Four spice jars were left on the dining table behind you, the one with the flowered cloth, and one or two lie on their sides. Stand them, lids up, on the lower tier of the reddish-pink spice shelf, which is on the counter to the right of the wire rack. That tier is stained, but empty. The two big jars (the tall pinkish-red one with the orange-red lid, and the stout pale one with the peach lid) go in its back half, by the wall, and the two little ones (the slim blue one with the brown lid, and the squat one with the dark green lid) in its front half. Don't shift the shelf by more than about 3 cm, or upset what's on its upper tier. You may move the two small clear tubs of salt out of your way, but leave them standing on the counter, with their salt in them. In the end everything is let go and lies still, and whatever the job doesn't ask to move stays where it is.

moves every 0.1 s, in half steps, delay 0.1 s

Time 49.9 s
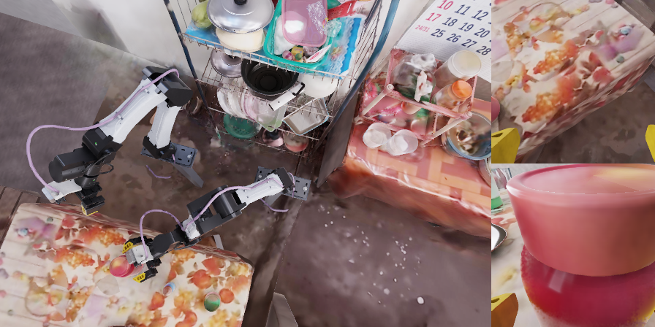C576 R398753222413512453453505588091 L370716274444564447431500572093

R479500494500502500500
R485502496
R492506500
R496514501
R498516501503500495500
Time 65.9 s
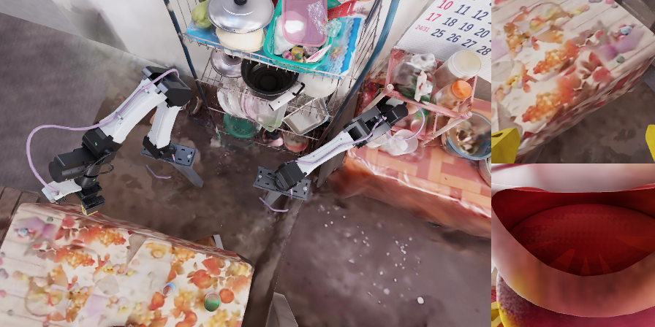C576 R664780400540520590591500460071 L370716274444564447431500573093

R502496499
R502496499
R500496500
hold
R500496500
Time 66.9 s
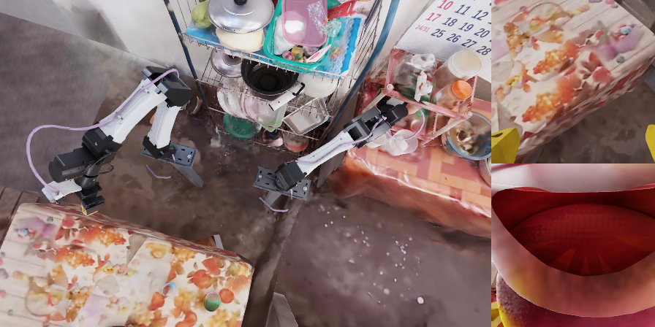C576 R665779399541519589591499459071 L370716274444564447431500573093

R500500500502500501521
R500500500501500502519
R495516497496500507500
R491528495494500513500
R491528495494500513500
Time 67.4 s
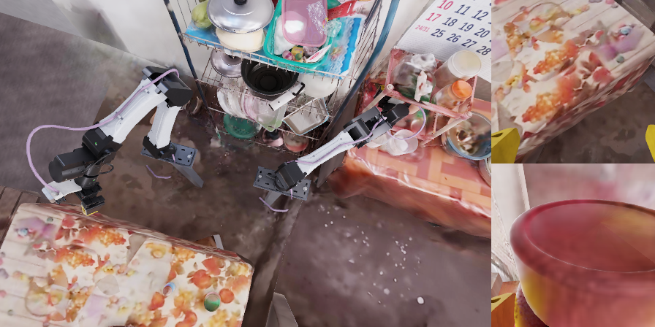C576 R666775400541514590591495459091 L370716274444564447431500572093

R494504492496498507500
R497476487499498502500
R494464478502496499500
R491450471503494495500
R497432458507494489500
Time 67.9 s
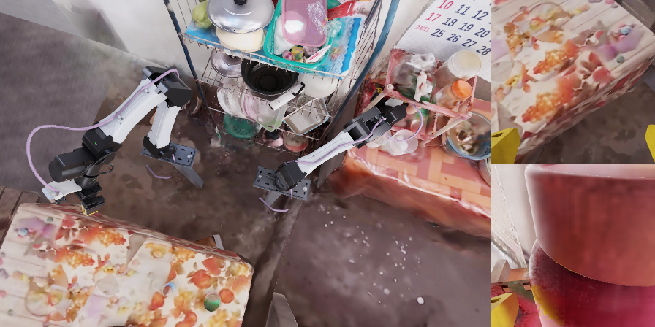C576 R663780398539519590592499461091 L370716274444564447431500572093

R499422450508494486500
R503418443511498482500
R505420437511500482500
R505424435512504480500
R503426435511506482500
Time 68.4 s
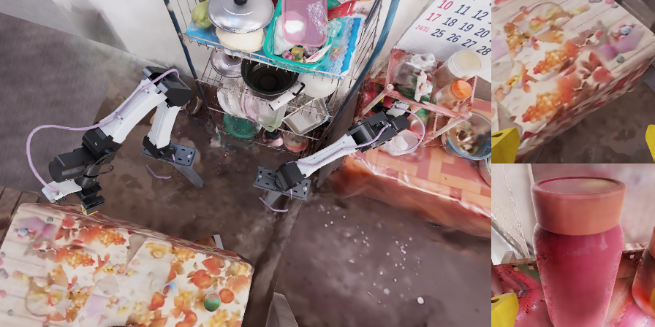C576 R661776386539517591592500461091 L370716274444564447431500572093

R499428434509512482500
R497428433509516482500
R492430431507520483500
R490434429507524483500
R481438418501530490500
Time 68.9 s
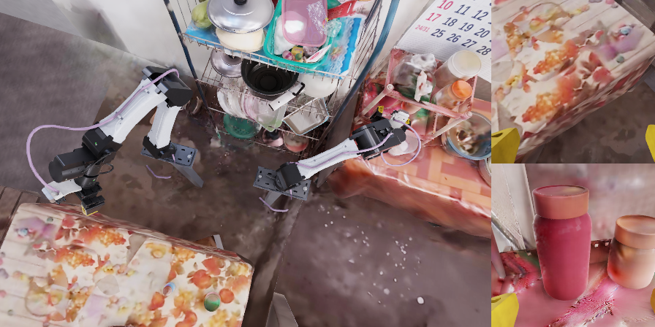C576 R658773372545515588589499454091 L370716274444564447431500572093

R474442406497534497500
R475422417492536506500
R485400434491534510500
R488360466492528506500
R483344487494522507500
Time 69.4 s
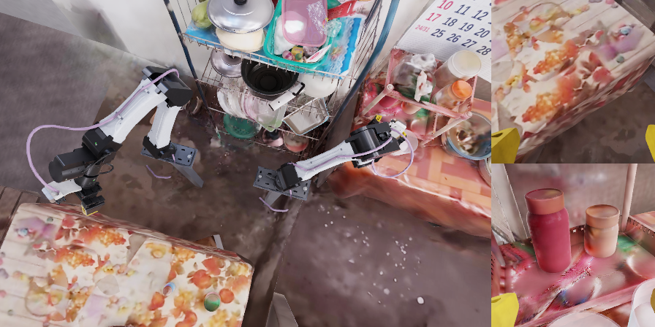C576 R650759356561522576578502437091 L370716274444564447431500573093

R463346490494522509500
R446360485494522513500
R423382469491524516500
R412394456491524518500
R392416448491524518500
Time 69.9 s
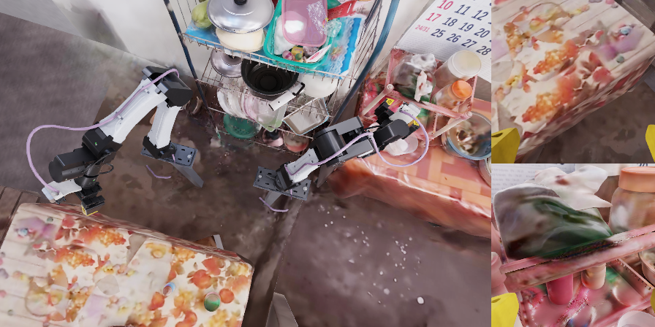C576 R641726355568520571572500431091 L370716274444564447431500572093

R378430446491522518500
R359460448491518518500
R350480449488516520500
R341508453488510520500
R337526458487504519500
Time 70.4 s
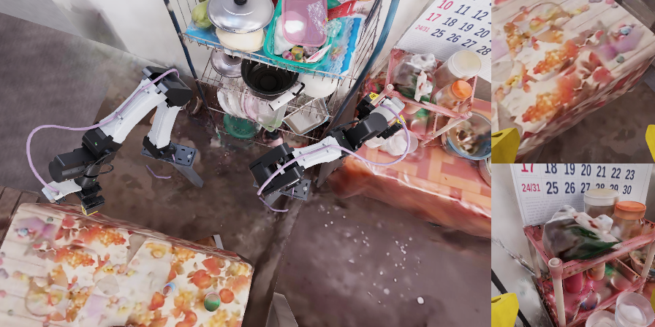C576 R614705348572521566567500426091 L370716274444564447431500572093

R338550465487494519500
R339564473485486519500
R342572488483472516500
R342570501484460512500
R345554514485444510500
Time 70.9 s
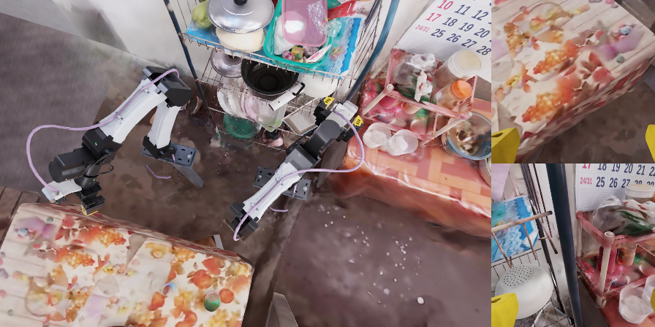C576 R577705346559521578580500440091 L370716274444564447431500572093

R347532523488436507500
R347524529484430506500
R344518533482426504500
R347504515485426500500
R350496503488428499500
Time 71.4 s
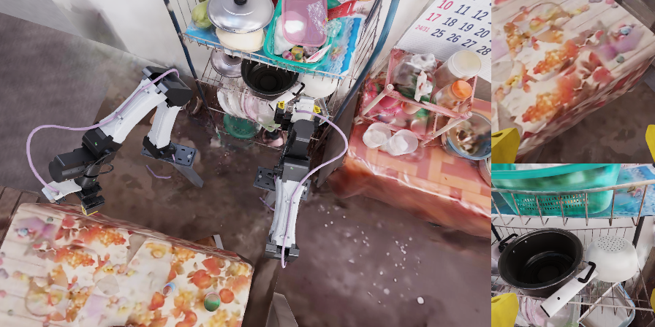C576 R538712354502532595600501498091 L370716274444564447431500572093

R350490478490428497500
R348484463493426496500
R354484442493426496500
R361486432493426496500
R372488414495426495500
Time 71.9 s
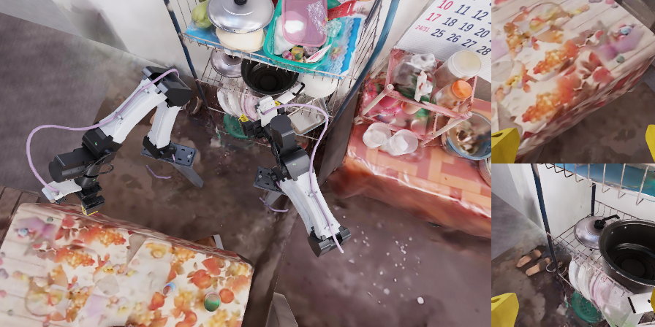C576 R507712347454539580587501550091 L370716274444564447431500572093

R378488401495426495500
R382482383499424496500
R389476375501426498500
R396470371504428501500
R398464371505432505500
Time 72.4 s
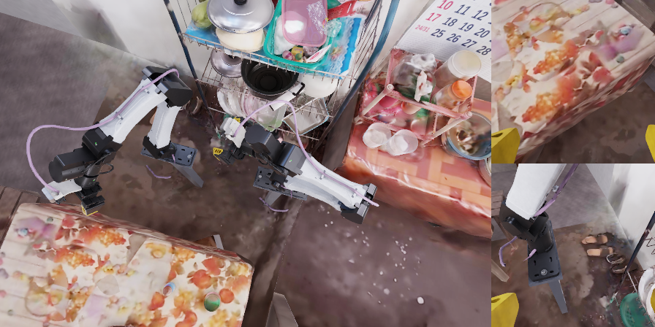C576 R480712322420546537542501591091 L370716274444564447431500572093

R403464366504436509500
R405466361503440511500
R418472352503442513500
R425474349503446513500
R438478345502450515500
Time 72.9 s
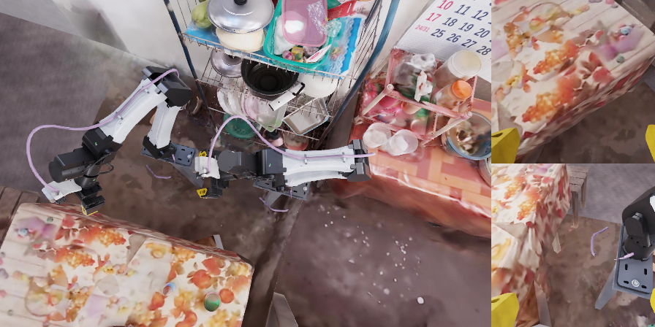C576 R462715290415552493492501600091 L370716274444564447431500572093

R448480341500452515500
R461488338498454516500
R471488339498456516500
R484494336495458517500
R495500335496458515500
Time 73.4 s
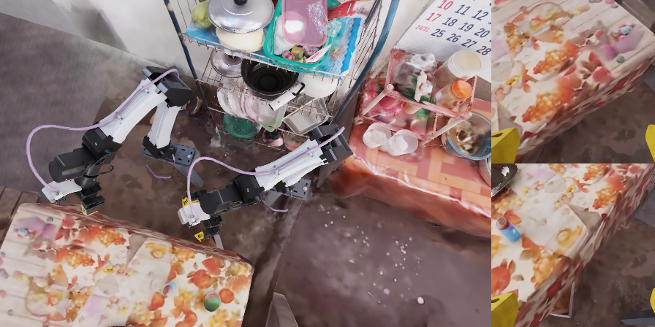C576 R457724255427557462454500589091 L370716274444564447431500572093

R510508339494460515500
R520512342494462515500
R535520346494462513500
R547524349494464513500
R554528368495466511500
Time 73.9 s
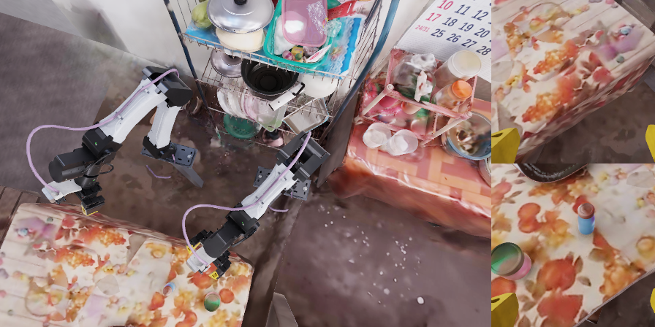C576 R465736223445560442428500569091 L370716274444564447431500572093

R558530383495470509500
R550524416498478506500
R540520436501482504500
R516500463498492506500
R498486477496498507500
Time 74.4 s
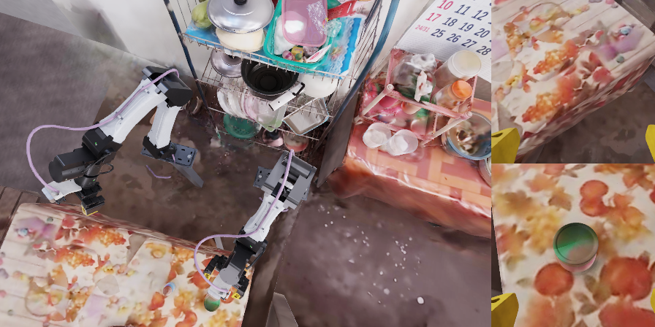C576 R479749205460564435415500553091 L370716274444564447431500572093

R489478487494502509500
R487478488494502509500
R489478489494502509500
R490480489496502507500
R490484491496502507500
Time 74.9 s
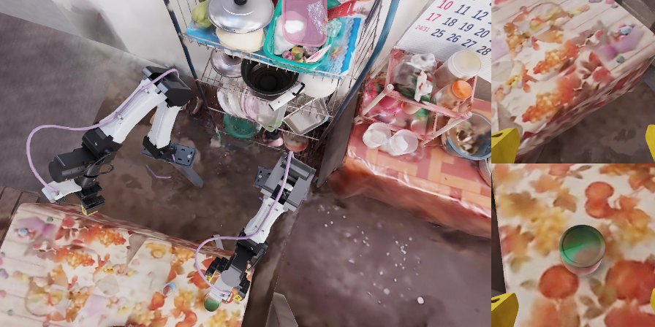C576 R480748204459563434415500552091 L370716274444564447431500572093

R493488494
R497494497
hold
hold
hold
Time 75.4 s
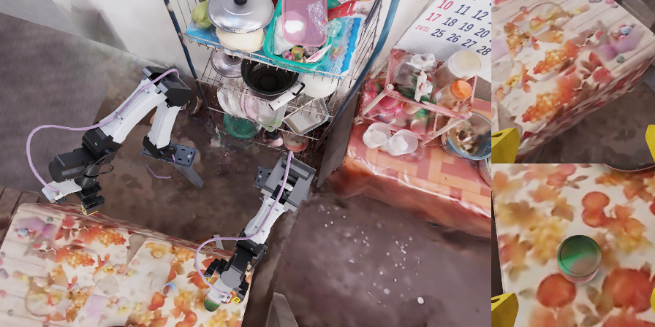C576 R478746203457561433415498553091 L370716274444564447431500572093

R490512483
R478524467498500501500
R469542454
R469552454
R468550458500500500500
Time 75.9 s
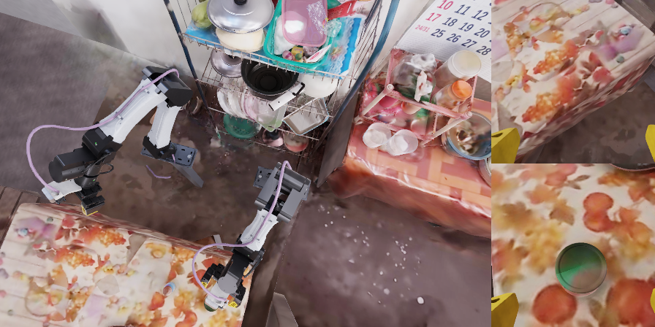C576 R475752198457561434415498553091 L370716274444564447431500572093

R469546461
R475534470
R483528479500500500500
R489520487
R489516489
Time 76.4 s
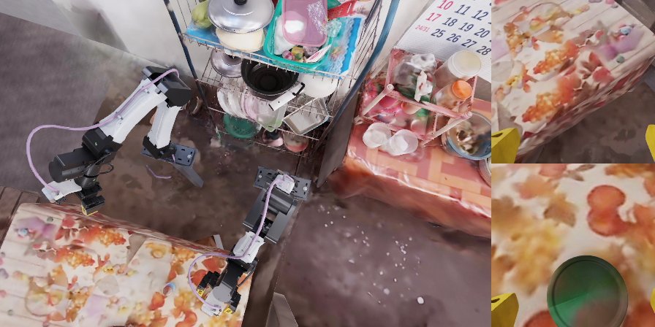C576 R471760190457562434415497553091 L370716274444564447431500572093

R493512496
R496514501
R497510503
R497510503
R497510503
R497510505
R499508504
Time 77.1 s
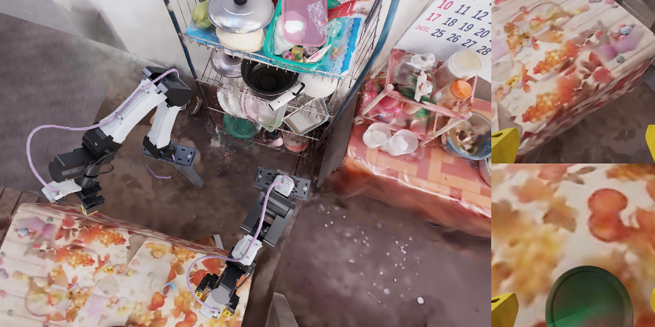C576 R470761189457561434415497553091 L370716274444564447431500572093

R499504504
hold
hold
R501502502501500498460
R501502502501500498460
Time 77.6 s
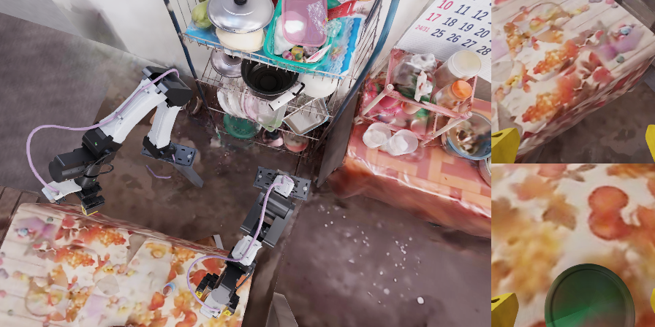C576 R470762189457562434415497553072 L370716274444564447431500572093

R501502502501500498460
R501504502501500498460
R501504502501500498460
R501502502501500498460
hold
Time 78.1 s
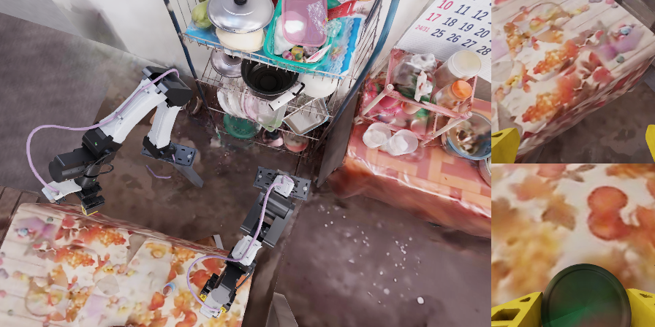C576 R470762189457562434415497553055 L370716274444564447431500572093

R503486505503500497490
R506468510505500495490
R502454507503500497490
R499440502500500500490
R498444493
R497450489493500504490
R499458489493500504490
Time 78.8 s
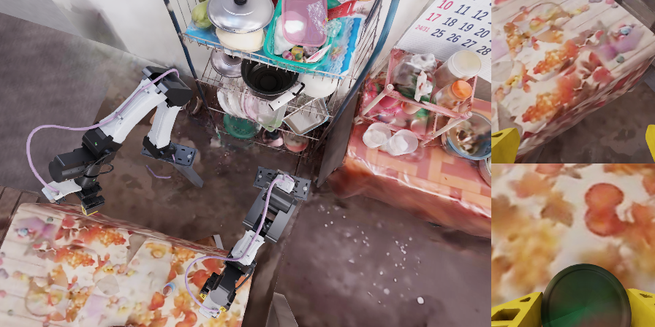C576 R471759191458565437415497553055 L370716274444564447431500572093

R498460491493500504490
R498460491493500504490
R499458489493500504490
R497462489493500504490
R496472491493500504490
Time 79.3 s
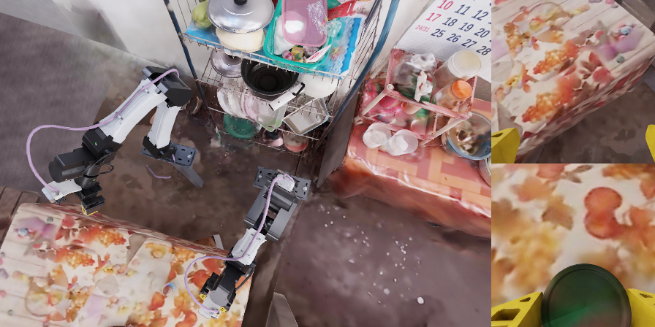C576 R471757191458564436415497553055 L370716274444564447431500572093

R497488495
hold
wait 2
R505488512505500497490
R508472523510500492490
R499432541510506492490
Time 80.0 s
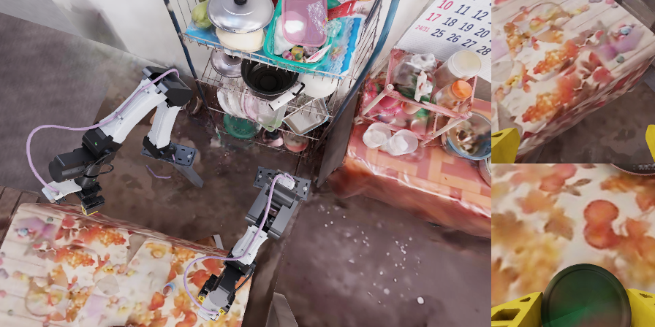C576 R470753190457563435415497553055 L370716274444564447431500572093

R488398553508510494490
R463394585505520495490
R446412616506526493490
R444450646509532490490
R449474658512534487490
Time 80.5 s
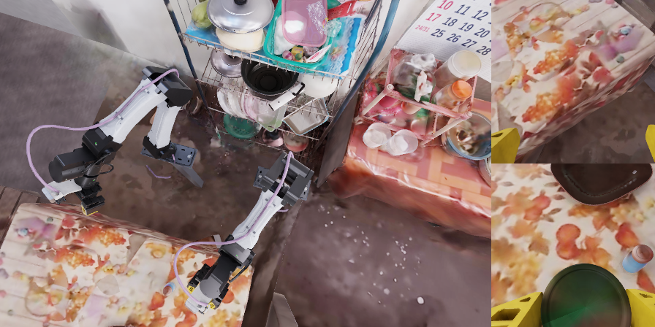C576 R461728207447560440424498565055 L370716274444564447431500572093

R466486665510536486490
R481496669510536484490
R496498671510536484490
R504498671508538486490
R516502672506540485490
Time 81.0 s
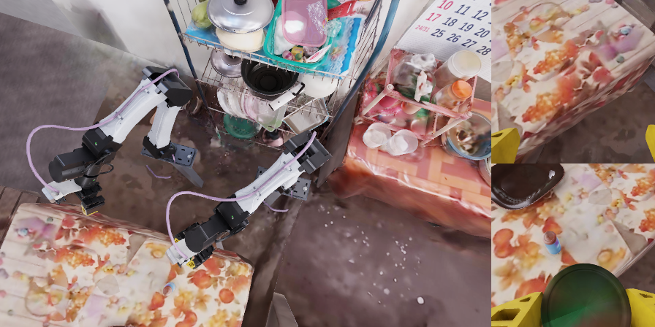C576 R452717241433560457446499584055 L370716274444564447431500572093

R524508672506542485490
R537514669505544483490
R546520668503546482490
R560526663503548482490
R569532659501552482490
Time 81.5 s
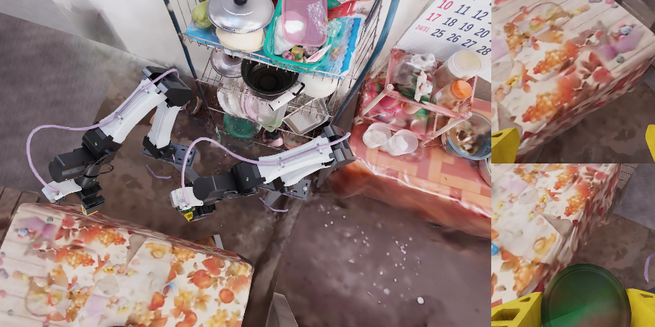C576 R454710274422559480474499597055 L370716274444564447431500572093

R579536652500554484490
R586538649498558483490
R593540645496562484490
R599540640495566486490
R604542636495570486490
